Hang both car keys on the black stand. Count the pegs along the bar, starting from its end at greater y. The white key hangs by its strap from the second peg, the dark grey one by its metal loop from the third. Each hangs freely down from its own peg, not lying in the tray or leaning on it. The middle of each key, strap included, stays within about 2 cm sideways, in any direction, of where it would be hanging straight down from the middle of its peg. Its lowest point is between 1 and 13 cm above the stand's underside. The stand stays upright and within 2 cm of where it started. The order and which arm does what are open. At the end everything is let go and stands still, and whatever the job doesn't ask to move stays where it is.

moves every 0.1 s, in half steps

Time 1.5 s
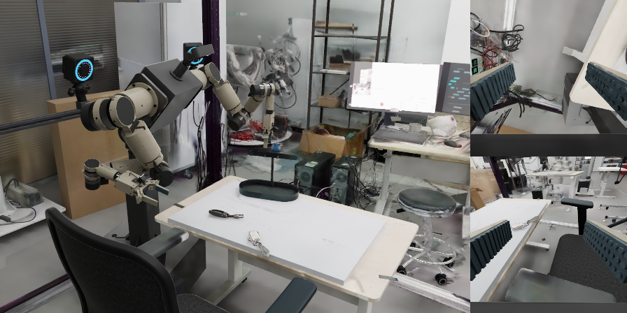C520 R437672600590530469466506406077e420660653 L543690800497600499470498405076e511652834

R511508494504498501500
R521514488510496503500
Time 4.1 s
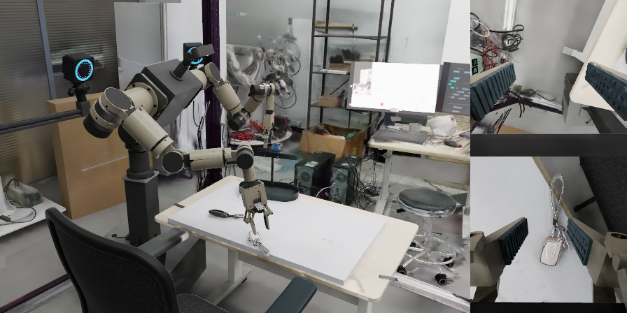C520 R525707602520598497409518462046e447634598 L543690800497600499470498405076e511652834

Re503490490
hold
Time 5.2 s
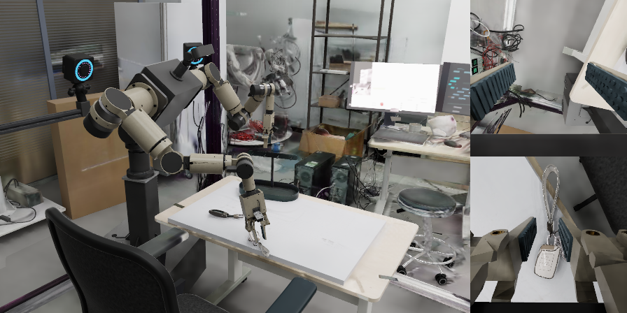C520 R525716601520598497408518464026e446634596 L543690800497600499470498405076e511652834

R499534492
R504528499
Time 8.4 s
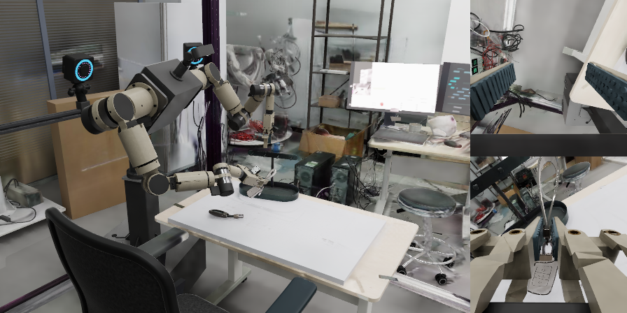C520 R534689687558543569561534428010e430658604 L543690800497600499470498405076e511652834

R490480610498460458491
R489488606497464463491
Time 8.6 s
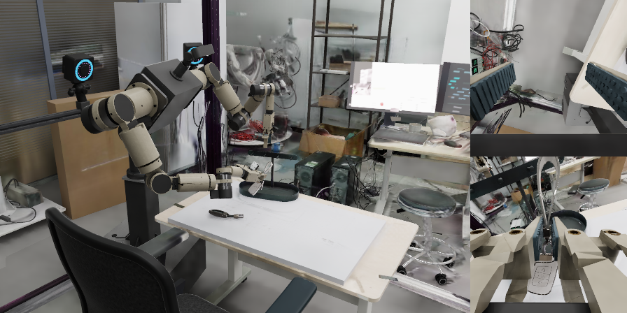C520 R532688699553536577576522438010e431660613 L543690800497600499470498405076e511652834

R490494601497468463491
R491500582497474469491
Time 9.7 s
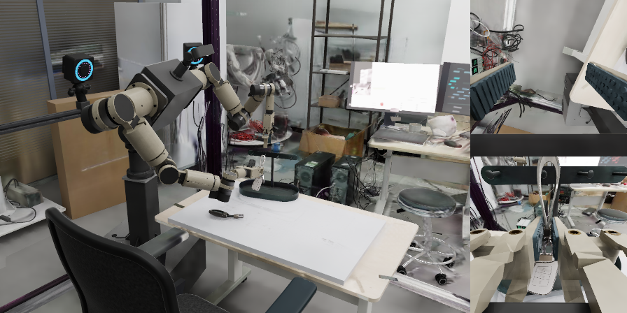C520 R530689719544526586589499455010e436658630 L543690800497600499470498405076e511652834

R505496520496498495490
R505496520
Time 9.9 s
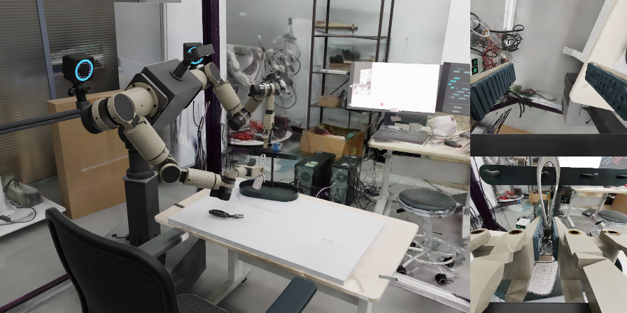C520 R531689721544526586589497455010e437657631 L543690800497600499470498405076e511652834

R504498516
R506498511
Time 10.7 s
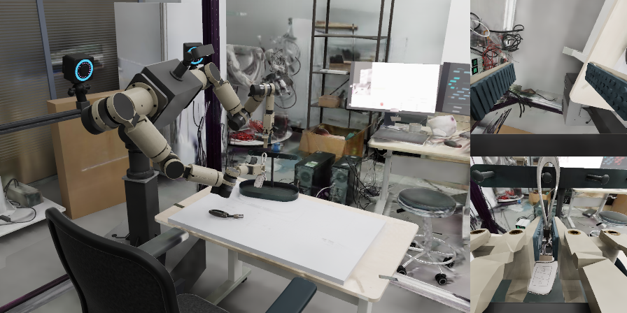C520 R533689725544526586590496456010e440654633 L543690800497600499470498405076e511652834

hold
hold
R503500508
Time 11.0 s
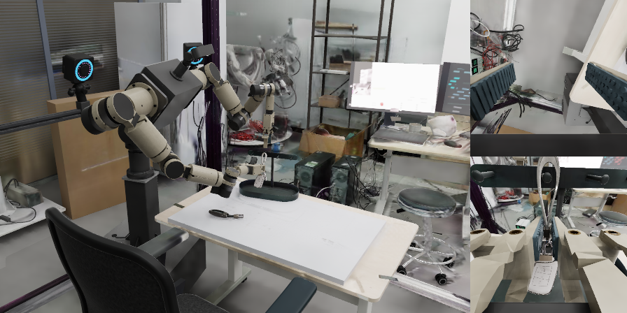C520 R533689725544526586590496456010e440653634 L543690800497600499470498405076e511652834

R507500513
R507500514
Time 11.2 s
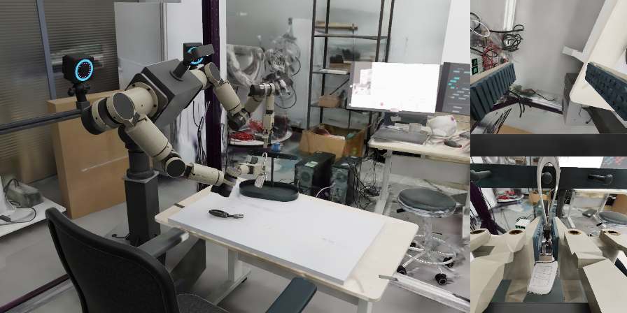C520 R534689727544526586590496456010e441652635 L543690800497600499470498405076e511652834

R508500516
R502506512
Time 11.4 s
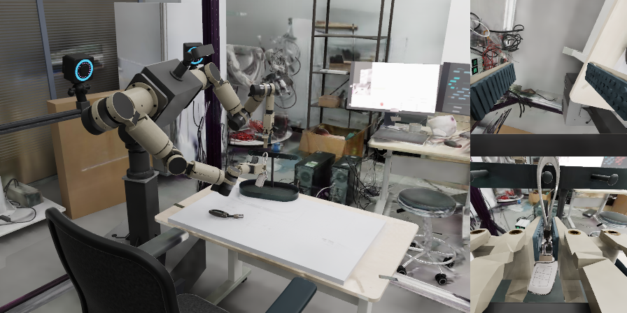C520 R534689728544526586590496456010e442650637 L543690800497600499470498405076e511652834

R498514505
R498510501
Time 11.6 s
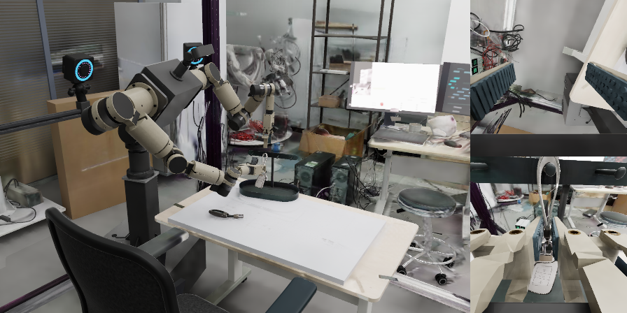C520 R534691729544526586590496456010e442650638 L543690800497600499470498405076e511652834

hold
hold
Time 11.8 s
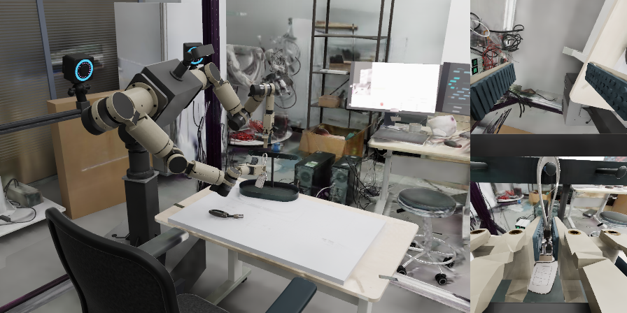C520 R534691729544526586590496456010e442650638 L543690800497600499470498405076e511652834

hold
R500500500500500500519
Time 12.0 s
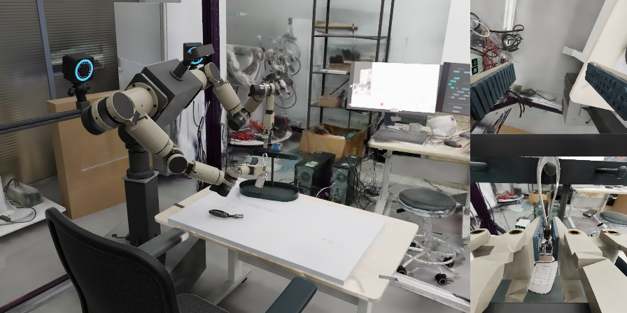C520 R534691729544526586590496456011e442650638 L543690800497600499470498405076e511652834

R500500500500500500519
R500500500500500500516
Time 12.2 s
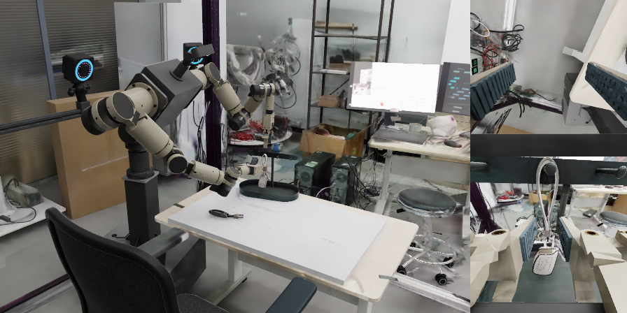C520 R534691729544526586590496456027e442650638 L543690800497600499470498405076e511652834

hold
hold
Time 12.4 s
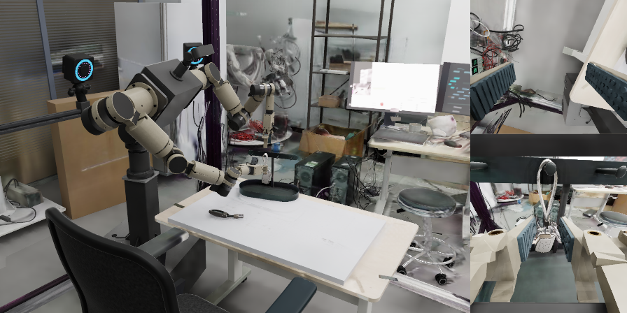C520 R534691729544526586590496456028e442650638 L543690800497600499470498405076e511652834

hold
hold
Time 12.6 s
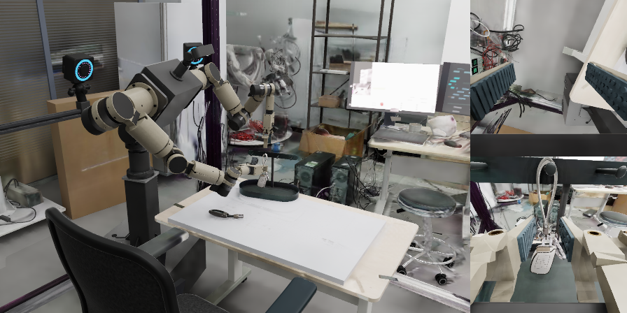C520 R534691729544526586590496456028e442650638 L543690800497600499470498405076e511652834

hold
hold
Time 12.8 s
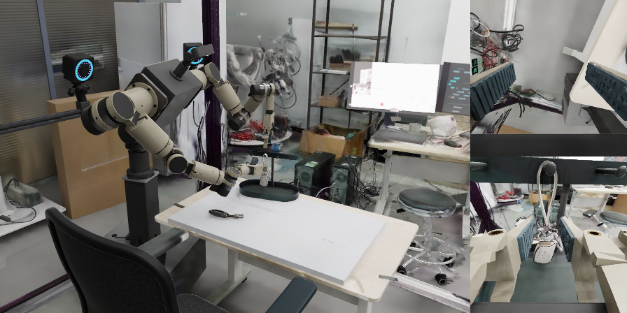C520 R534691729544526586590496456028e442650638 L543690800497600499470498405076e511652834

hold
hold
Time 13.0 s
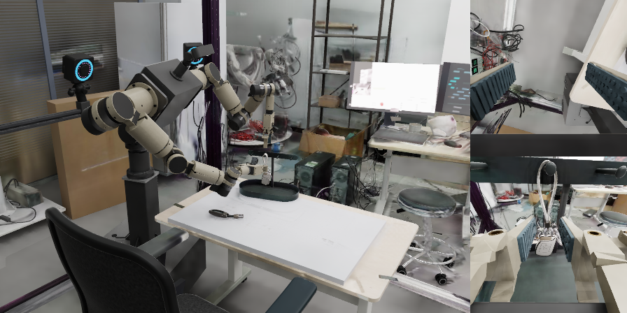C520 R534691729544526586590496456028e442650638 L543690800497600499470498405076e511652834

hold
hold
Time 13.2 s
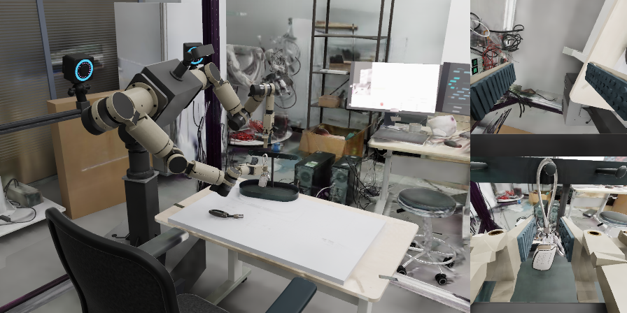C520 R534691729544526586590496456028e442650638 L543690800497600499470498405076e511652834

R493498487
R487494477
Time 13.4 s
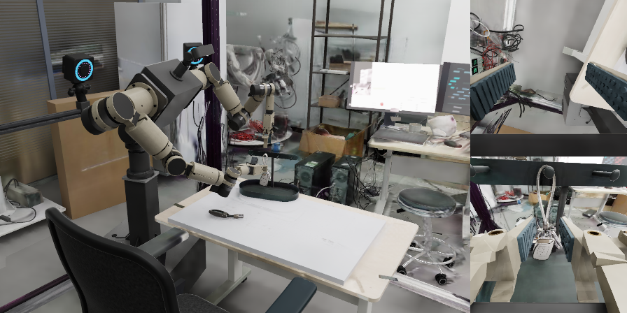C520 R533690727544526586590496456028e441653635 L543690800497600499470498405076e511652834

R478492457498500501514
R470488439497502503514
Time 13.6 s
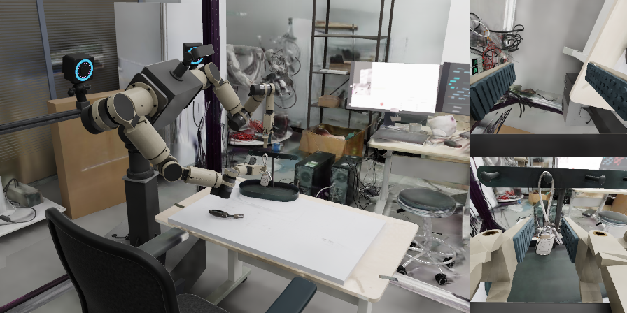C520 R531688721544527586589497455036e437656629 L543690800497600499470498405076e511652834

R475504441494506513510
R484518448491508522500
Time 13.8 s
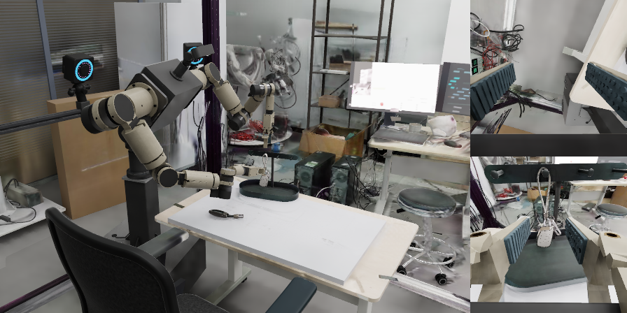C520 R528689715544532584588502453042e435658621 L543690800497600499470498405076e511652834

R487520447487510528500
R489524445484512533500
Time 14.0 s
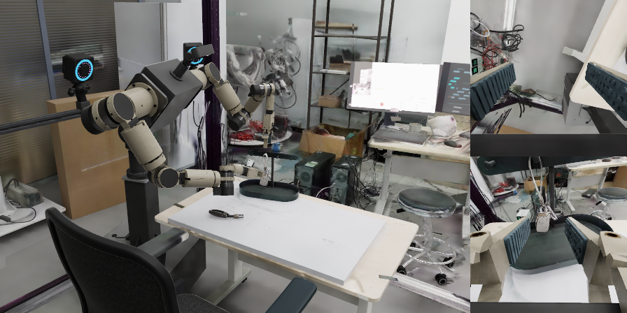C520 R527692709543542580585511448042e437655613 L543690800497600499470498405076e511652834

R487526441481516535500
R486526437479518535500
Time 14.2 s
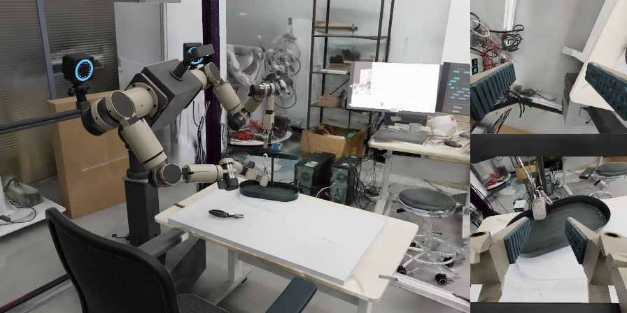C520 R526694705542551575581517443042e440651607 L543690800497600499470498405076e511652834

R480524433476522538500
R476526428473528544500e524458483
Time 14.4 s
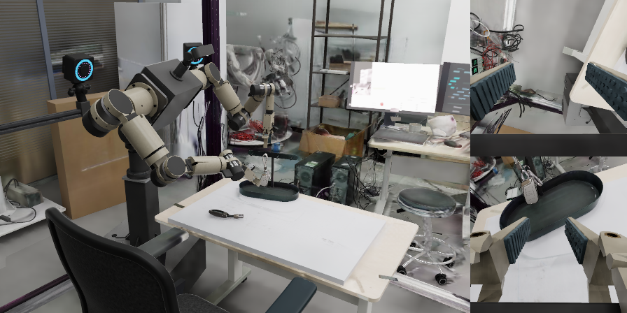C520 R522698695538567563569525432042e445642601 L543690800497600499470498405076e511652834

R472526423471532542500e517478505
R469520430471538542500
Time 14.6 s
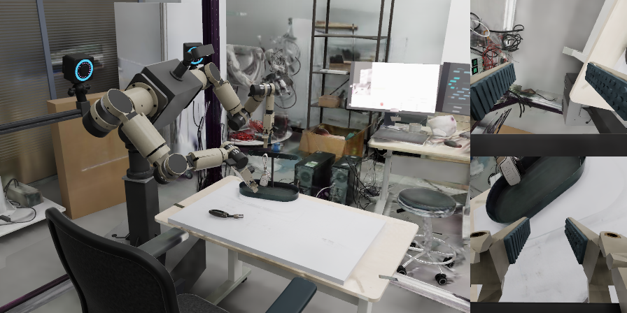C520 R520701688535577553558527423042e447640602 L543690800497600499470498405076e511652834

R462520429468538541500
R462516429469538539500e522482537
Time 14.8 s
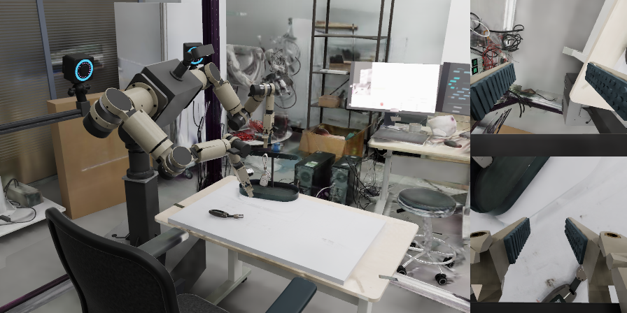C520 R515703680528588538541525412042e451634603 L543690800497600499470498405076e511652834

R459516432469540537500e516498552
R458512443470542536500
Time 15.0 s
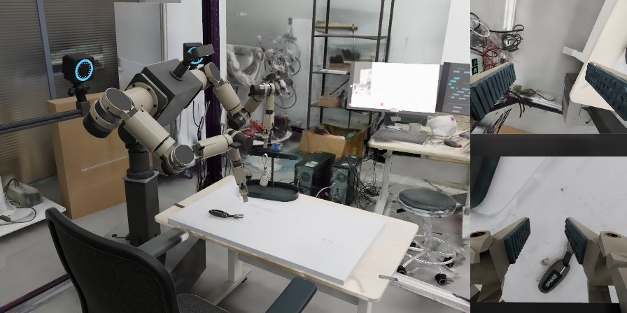C520 R509706670516597519518516403042e453633609 L543690800497600499470498405076e511652834

R461512446473534531500
R467508455476528523500e509496542
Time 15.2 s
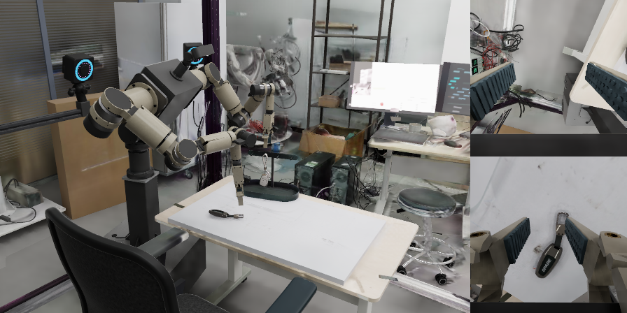C520 R505707664506600507505507400042e455630614 L543690800497600499470498405076e511652834

R476506468485520516500e501506533
R484504485491514510500
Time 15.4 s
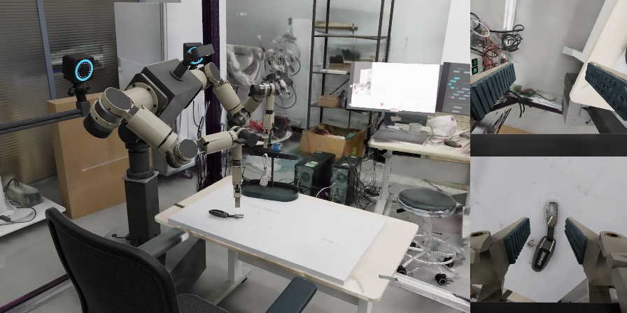C520 R503708661501600502498502400042e455631617 L543690800497600499470498405076e511652834

R492502490495506504500
hold
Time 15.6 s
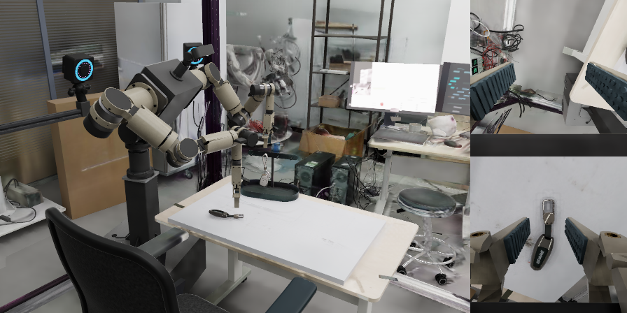C520 R502708660500600501496501400042e456631617 L543690800497600499470498405076e511652834

hold
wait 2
R500512500
